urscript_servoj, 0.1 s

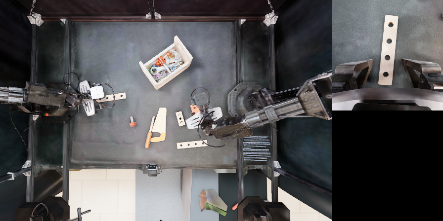R joints 26 -7 45 -25 55 111, -44 -205 57, 33 14 -93, -35 94 2, 29. L joints 0 -21 72 25 14 -38, 24 243 14, 10 -43 -90, -97 -25 1, 58. Camera -65 -60 817, 4 0 -100, 0 -100 0
servoj([0.4624, -0.1203, 0.7878, -0.4418, 0.9590, 1.9394]) # right
rq_move(138) # right
servoj([0.0057, -0.3667, 1.2652, 0.4407, 0.2443, -0.6641]) # left
rq_move(17) # left

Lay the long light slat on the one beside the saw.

servoj([0.4772, -0.1079, 0.8047, -0.4462, 0.9417, 1.9563]) # right
rq_move(199) # right
servoj([0.0052, -0.3601, 1.2811, 0.4597, 0.2353, -0.6839]) # left
rq_move(18) # left
